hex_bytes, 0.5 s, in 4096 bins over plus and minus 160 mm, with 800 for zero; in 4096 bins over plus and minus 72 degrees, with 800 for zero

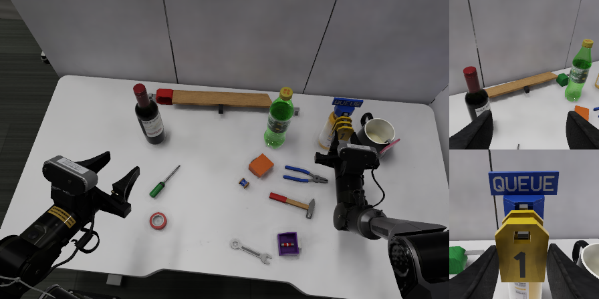R 293 767 430, 11 15 98, 99 2 -11, 37. L -192 595 272, 44 33 83, 88 -1 -47, 60. Camera 938, 0 89 46, 100 0 0

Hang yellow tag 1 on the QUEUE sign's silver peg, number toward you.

7FF8008377FD800803BE1800800800800800800659
